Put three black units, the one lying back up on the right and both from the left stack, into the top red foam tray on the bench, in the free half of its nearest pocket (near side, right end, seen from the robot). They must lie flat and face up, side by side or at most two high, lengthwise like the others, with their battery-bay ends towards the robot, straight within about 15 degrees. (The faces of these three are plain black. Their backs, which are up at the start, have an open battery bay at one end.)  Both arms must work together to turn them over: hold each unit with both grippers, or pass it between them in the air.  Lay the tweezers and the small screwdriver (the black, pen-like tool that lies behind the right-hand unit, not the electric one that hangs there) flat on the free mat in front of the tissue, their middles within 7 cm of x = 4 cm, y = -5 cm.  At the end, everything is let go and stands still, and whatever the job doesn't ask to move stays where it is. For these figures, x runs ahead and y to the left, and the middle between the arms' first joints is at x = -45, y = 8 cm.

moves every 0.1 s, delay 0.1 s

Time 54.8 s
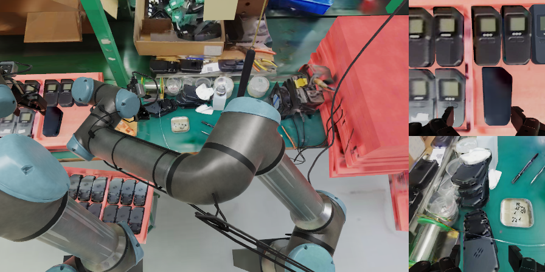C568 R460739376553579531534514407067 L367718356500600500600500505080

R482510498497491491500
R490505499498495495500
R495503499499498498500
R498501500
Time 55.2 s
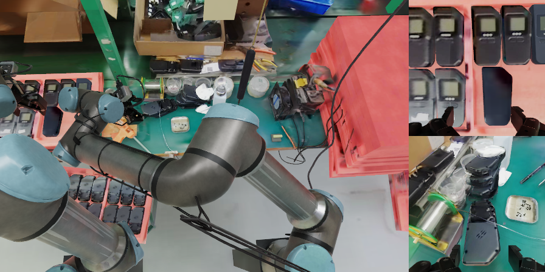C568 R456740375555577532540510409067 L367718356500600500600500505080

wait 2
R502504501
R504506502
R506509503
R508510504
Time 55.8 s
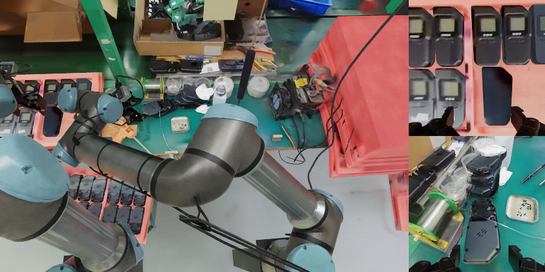C568 R457741376555577532540509409067 L367718356500600500600500505080

R508510505
R508510505
R507509504
R507509504
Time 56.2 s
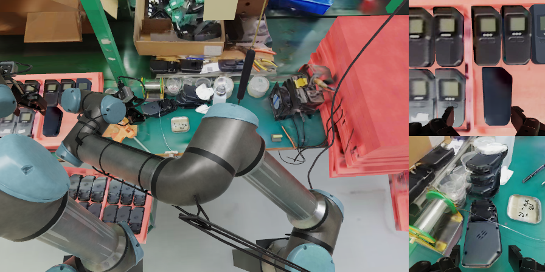C568 R458743377555577532540509409067 L367718356500600500600500505080

R506508503
R506507503
R505507503
R505506503
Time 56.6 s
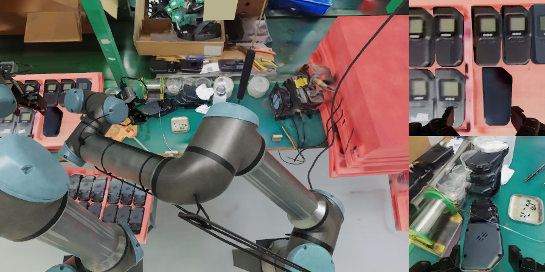C568 R459745377555577532540509409067 L367718356500600500600500505080

R505506503
R504505502
R504505502
R504504502
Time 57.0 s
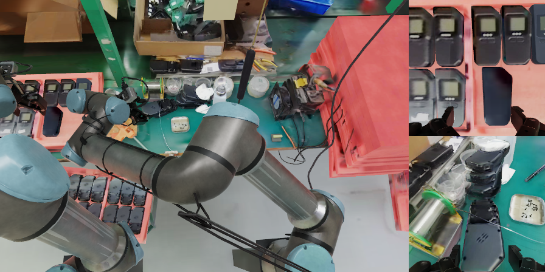C568 R460746378555577532540509409067 L367718356500600500600500505080

R504504502
R504504502
R504504502
R504504502
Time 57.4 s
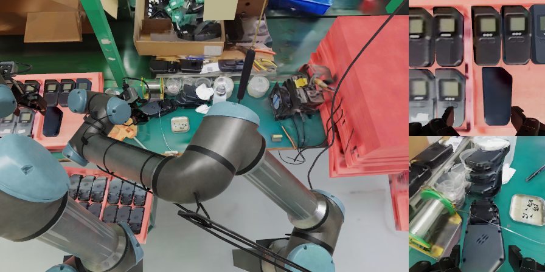C568 R461747378555577532540509409067 L367718356500600500600500505080

R503504502
R503504502
R503504502
R503504502
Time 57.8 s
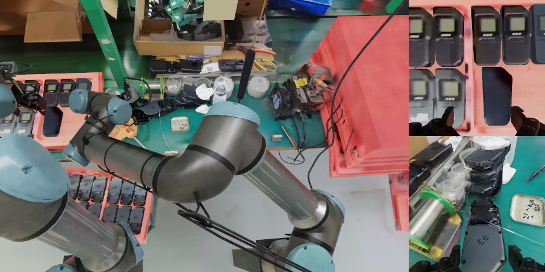C568 R461747378555577532540509409067 L367718356500600500600500505080

R503503501
R502502501
R502502501
R502501501
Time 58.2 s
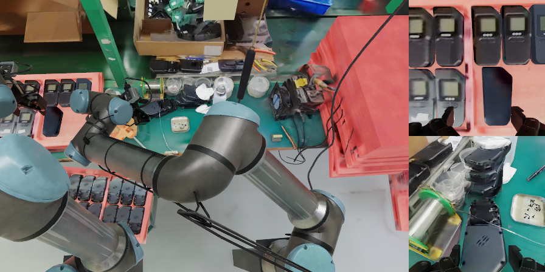C568 R462748379555577532540509409067 L367718356500600500600500505080

R501501501
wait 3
R501501500500501500460
R501501500500501500460
R501501500500501500460
hold
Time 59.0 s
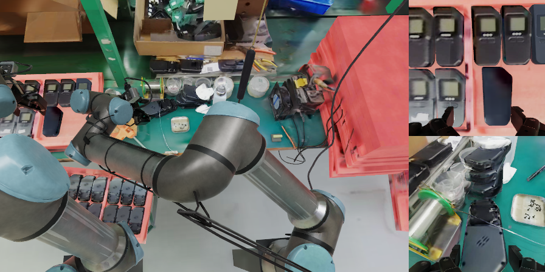C568 R462748379556577532540509409059 L367718356500600500600500505080

R498499498499500502460
R495497496498500505460
R488492492496500511460
R480487487494500517460
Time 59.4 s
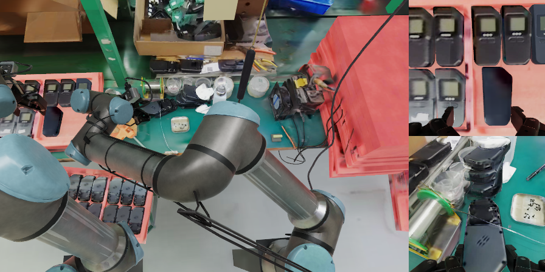C568 R461748378554578531539509408057 L367718356500600500600500505080

R473481482492500522490
R469476480490500526490
R466474478489499528490
R465472478489499529490
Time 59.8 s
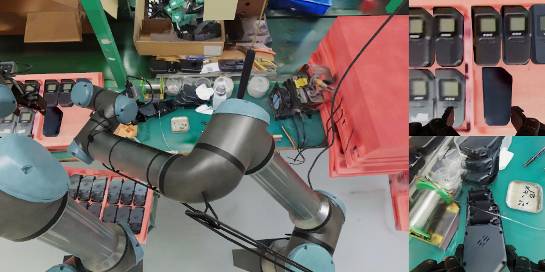C568 R455745374539589525537510408057 L367718356500600500600500505080

R470465478488499528490
R475457478488500526490
R485443479487500523490
R494431480486500519490
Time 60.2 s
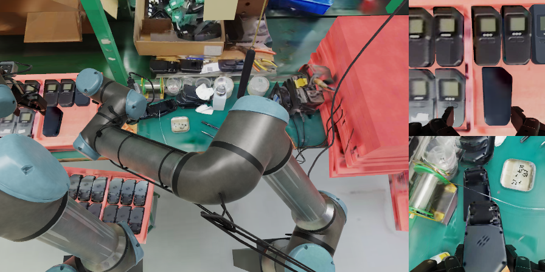C568 R448737369518597516535509407057 L367718356500600500600500505080

R502420481485499517490
R508413481484499515490
R508431486488499511490
R509428486488499511490
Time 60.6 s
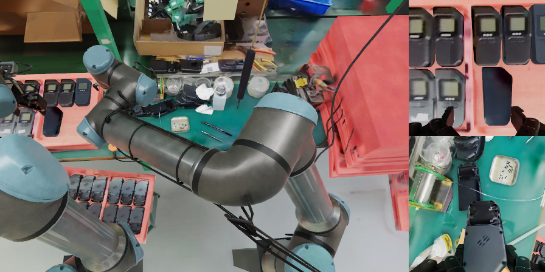C568 R448719364504600503534501406057 L367718356500600500600500505080

R510426486488499511490
R512419485488499512490
R513412483487499513490
R510430487490499511490
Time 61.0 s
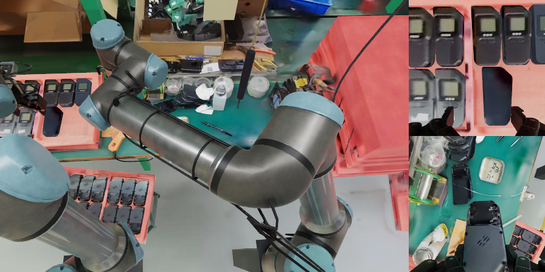C568 R451699360494599492535494406057 L367718356500600500600500505080

R510428486490499511490
R511426486490499512490
R512419484489498514490
R513412483488498515490
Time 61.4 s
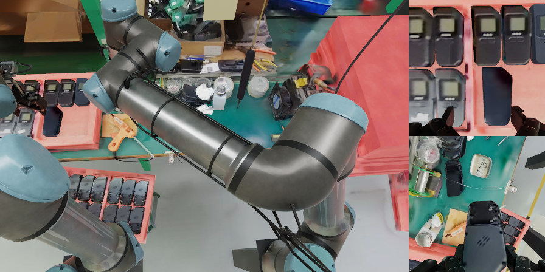C568 R453685358486598484536490407057 L367718356500600500600500505080

R510430487491499512490
R511428486491499513490
R511426486491499513490
R512422485491499515490
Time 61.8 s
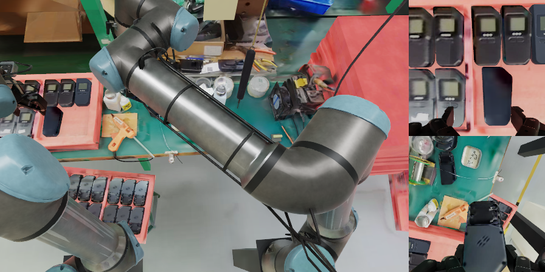C568 R456667354476594476538486409057 L367718356500600500600500505080

R512418484491499515490
R511429486493499514490
R509440489494499511490
R506459492496499508490
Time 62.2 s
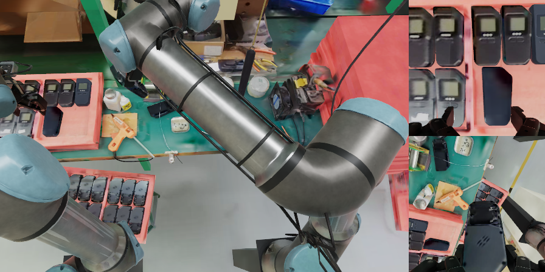C568 R458649351465588469540484410057 L367718356500600500600500505080

R504474495498499505490
R503484497499500503490
R502491498
R501494499
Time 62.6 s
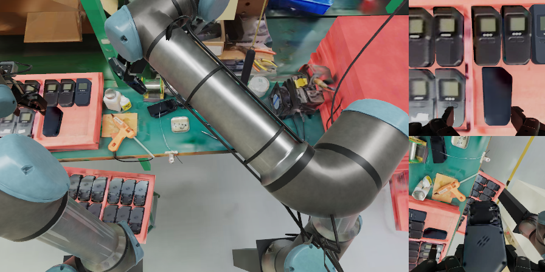C568 R459644350462586467541484410057 L367718356500600500600500505080

R501496499
R501497499
R501497499
R501497499
R500497499
R500498499
R500498499
R500498499
hold
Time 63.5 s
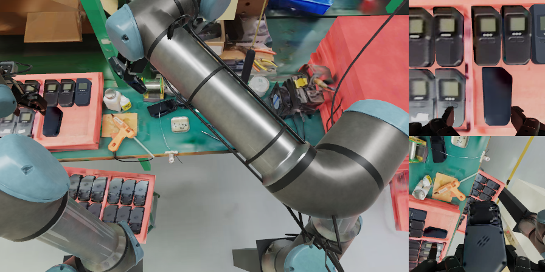C568 R459643350462586467541484410057 L367718356501600500600499505080

hold
L505497500502501498500
L509494499504501496500
L522486498509501491500
L532478497513501487500
L543472497518502483500
L550468496521502480500
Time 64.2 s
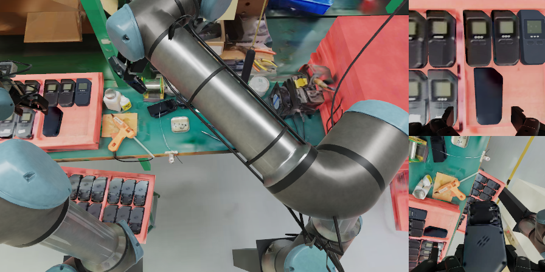C568 R459643350461586467541484410057 L374713356511599510599489503080

L554465496524502480500
L556463496526502480500
L556462496527502480500
L556462496529502481500
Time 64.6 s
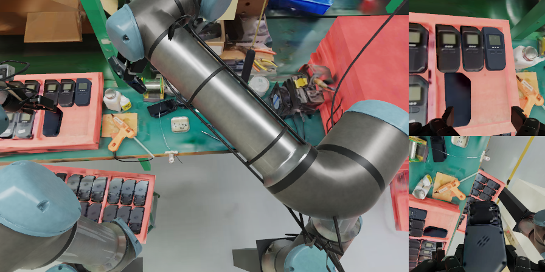C568 R459643349461586467541484410057 L387705355528592529596472498080

L556461496529502482500
L556461496530502483500
L556461496530502484500
L555462495531502485500
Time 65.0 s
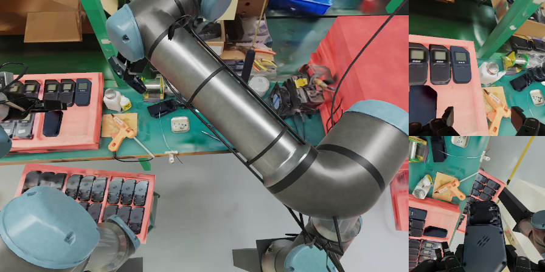C568 R459643349461586467541484410057 L399697354540579547591460489080

L555462495531502486500
L554462495532502487500
L554462495532503488500
L554462495532503488500
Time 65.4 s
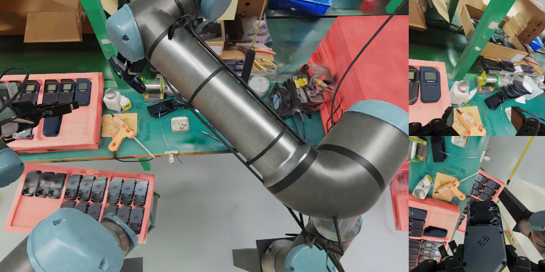C568 R459643349461586467541484410057 L412688352549559564586454476080

L554462494532504489500
L553462494532505489500
L553463493532506490500
L552463493532507490500
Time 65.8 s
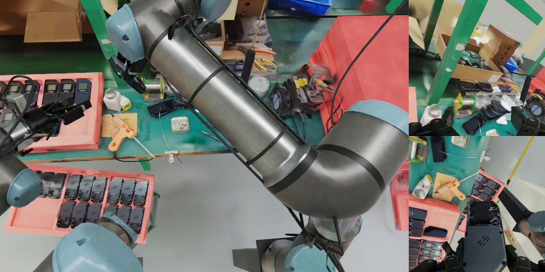C568 R459643349461586467541484410057 L427678351558532575579455459080

L551464493531509490500
L551464493531510489500
L550465493530511489500
L549466493530512488500
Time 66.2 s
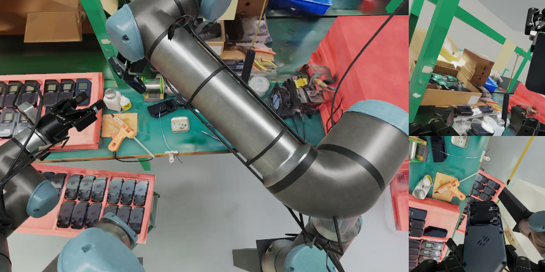C568 R459643349462586467541484410057 L438671350565510576572460444080

L548467493529513488500
L548468492528515487500
L546469492526516487500
L545470491525516487500
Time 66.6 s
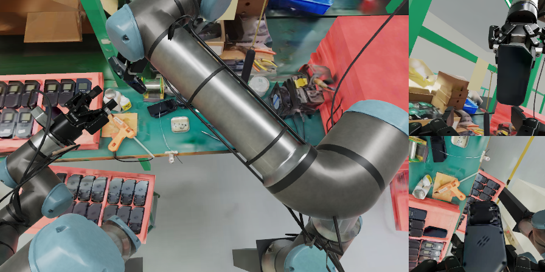C568 R459643349462586467541484410057 L449663348572486568562469428080

L537476492520514489500
L529480494517512491500
L519487496511508494500
L511492498507505496500
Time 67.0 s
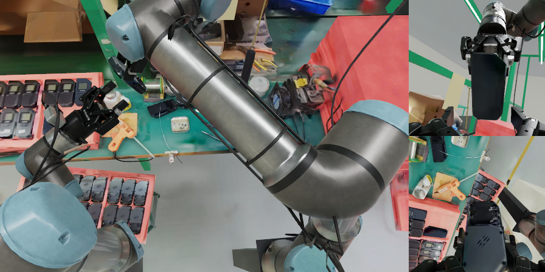C568 R459643349462586467541484410057 L458657346577469555550476417080

L506496499504502498500
L503498499
hold
hold
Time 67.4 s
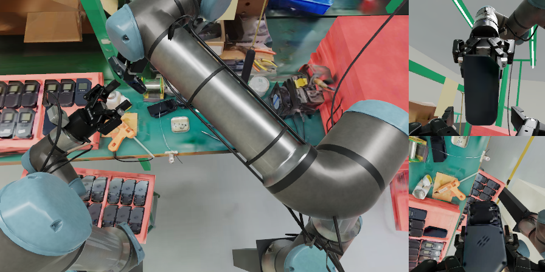C568 R459643349462586467541484410057 L459656346578466553548478415080

hold
L503497502500500500490
L506494505500500500490
L512487510500500500490
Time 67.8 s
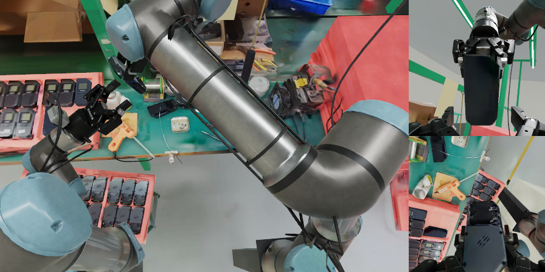C568 R459643349462586467541484410057 L459656346578466553548478415080

L517481515
L518481515
L517482514501500501500
L513486510501500501460
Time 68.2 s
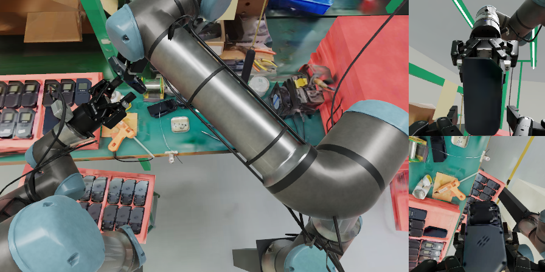C568 R459643349462586467541484410057 L463652350578466553548478415070

L508491506501500501460
L504494503501500501460
L502496501
L501497501500500500460
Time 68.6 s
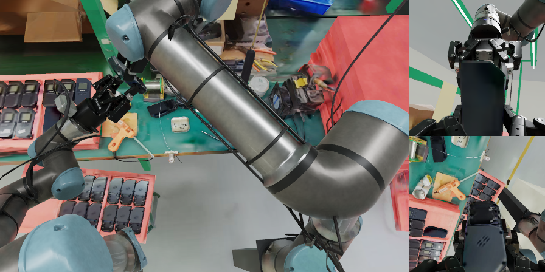C568 R459643350461586467541484410057 L465650351578466553548478415053

L501498500500500500460
L500498500500500500460
L500498500500500500460
L500498500
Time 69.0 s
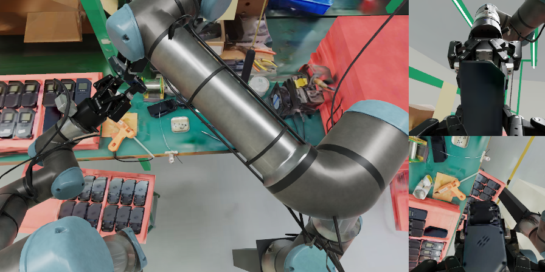C568 R459643350461586467541484410057 L465650351578466553548478415053

hold
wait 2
R500500500500500500515
R500500500500500500515
R502497502500500500515
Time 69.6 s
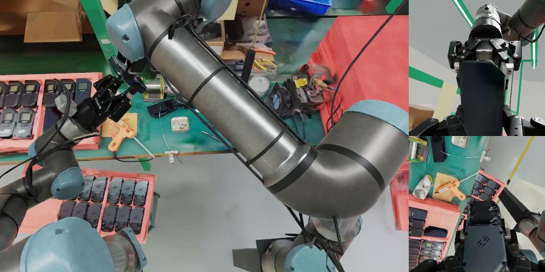C568 R459643350461586467541484410057 L465650351578466553548478415053

R503495503500499500515
R507487508500499500515
R511481512
R513475515
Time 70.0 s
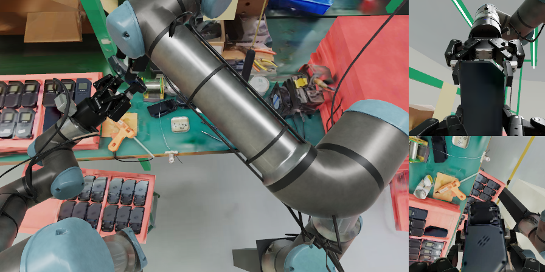C568 R460641351462586467542484410072 L465650351578466553548478415053

R515472517
R514475515
R512479512
R508486508
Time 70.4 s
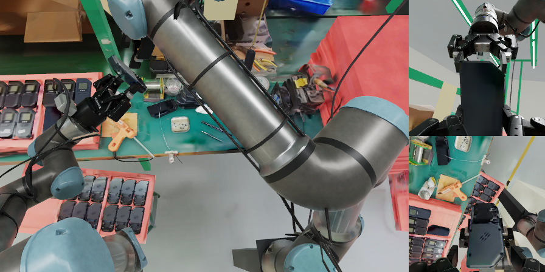C568 R464634354462586467542484411072 L465650351578466553548478415053

R505492505
R503496503
R501498502
hold
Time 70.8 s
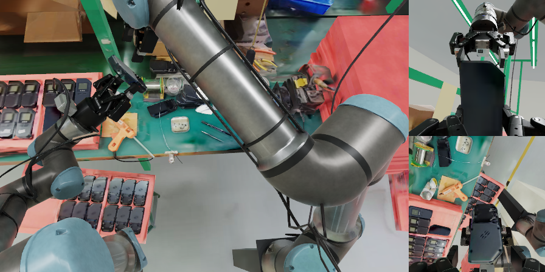C568 R465632356462586467542484411072 L465650351578466553548478415053

hold
hold
L501501501
L502505502498501502490
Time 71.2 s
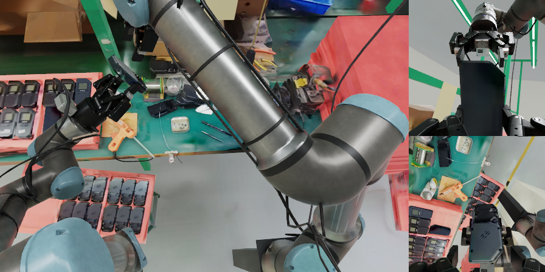C568 R465632356462586467542484411072 L465650351578466553548478415053

L504512505495503504490
L505521507491504506490
L507530510487505509490
L507540513482506511490
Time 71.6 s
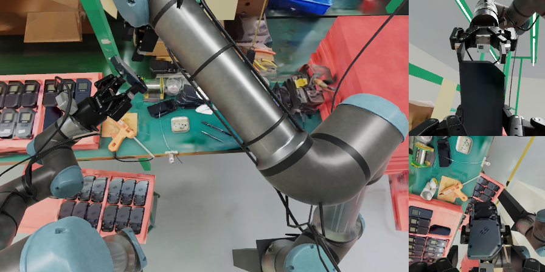C568 R465632356462586467542484411072 L466653352580471553547476415053

L507549515478507514490
L504557516474507516490
L501565515471507519490
L495572515468506521490
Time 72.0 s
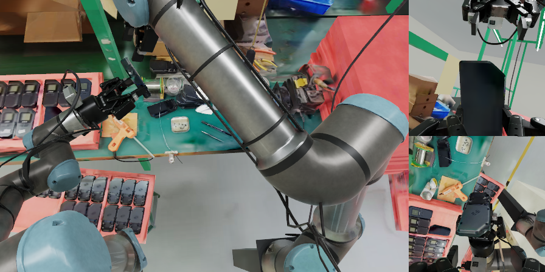C568 R465632356462586467542484411072 L468666356586494551546465418053

L489578513466504523490
L481582511464503524490
L472585509462500526490
L462585507461498528490
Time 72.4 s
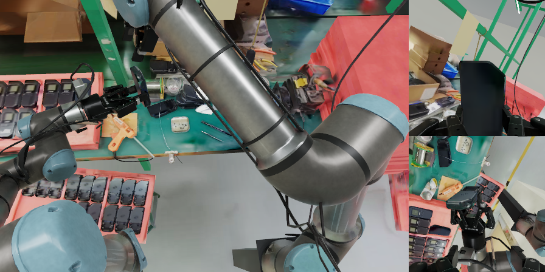C568 R465632356462586467542484411072 L464685359585526545552453429053

L452585504460495529490
L443582501461493530490
L434577498461490531490
L426571496463488532490
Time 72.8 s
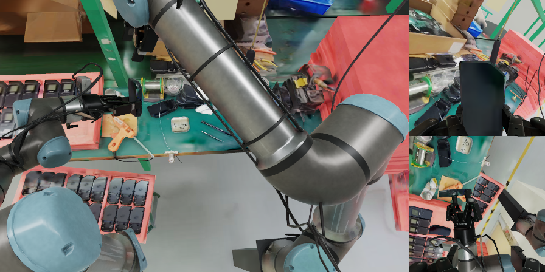C568 R465632356462586467542484411072 L454703360575556536565448446053

L420564494465486533490
L415556492467485533490
L412547491470484533490
L411538490472483532490
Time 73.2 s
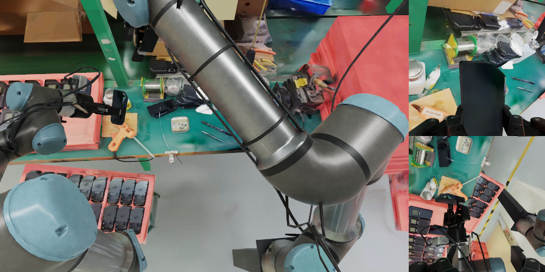C568 R465632356462586467542484411072 L432719358549584522586458471053

L412529490475482531490
L415522490478483530490
L420515491481483528490
L427509491484485526490
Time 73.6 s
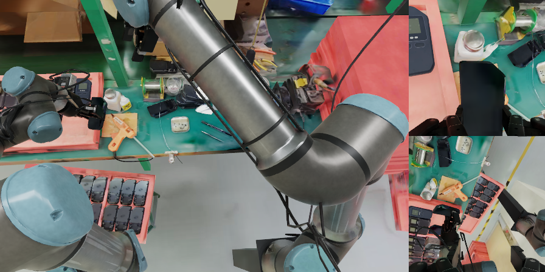C568 R465632356462586467542484411072 L414724357526596511596475488053

L435505492487486523490
L445502493489488520490
L456500495492491516490
L469500496494493512490
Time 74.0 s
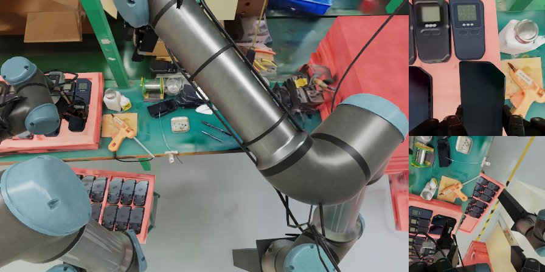C568 R465632356462586467542484411072 L399725355507600503600493501053

L480500497496496507490
L489500498498497504490
L494501499
L497501499
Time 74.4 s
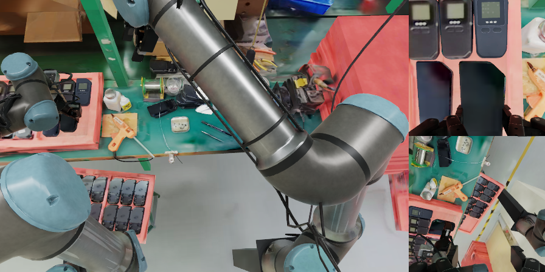C568 R465632356462586467542484411072 L395725355501600500600499505053

L498502500
L499502500
hold
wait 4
L500506501
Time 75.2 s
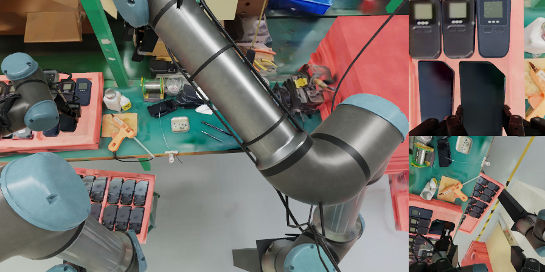C568 R465632356462586467542484411072 L394725355500600500600500505053

L501512502
L501517503500499500490
L502519503
L502520502
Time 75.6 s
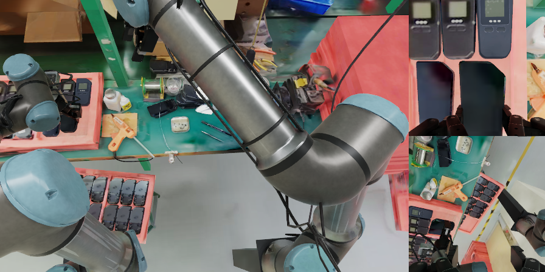C568 R465632356462586467542484411072 L394728355500600500600500506053

L502521501
L501519500
L501517500
L501514500
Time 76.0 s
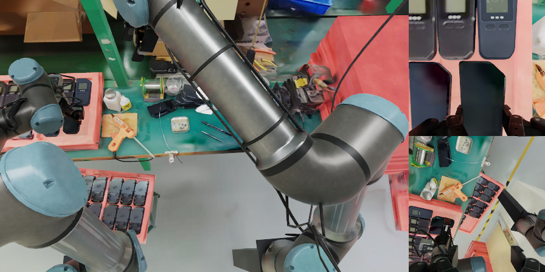C568 R465632356462586467542484411072 L395733356500600500600500506053

L501511500
L501508500
L501506499
L501504499
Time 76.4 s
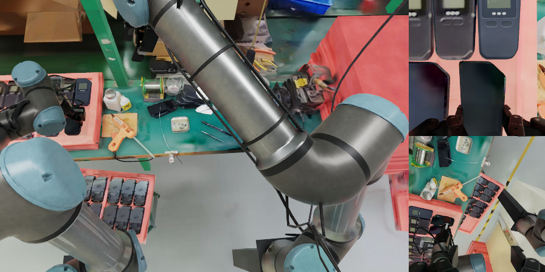C568 R465632356462586467542484411072 L395735356500600500600500506053

L501503499
L501502499499499500514
L501501499499499500511
L501497499499499500511
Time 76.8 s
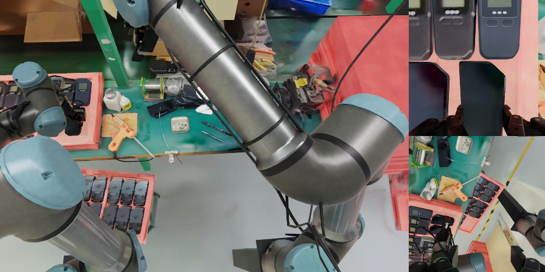C568 R465632356462586467542484411072 L395736356500600500600500507053

L501493499499500500511
L497483499500500500527
L492473500500500500515
L479463499501500500516
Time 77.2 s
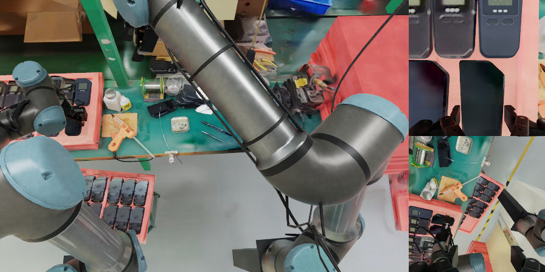C568 R465632356462586467542484411072 L394734355500600499600500507063

L466456498501500500516
L453453496501500500505
L442451495
L438452495
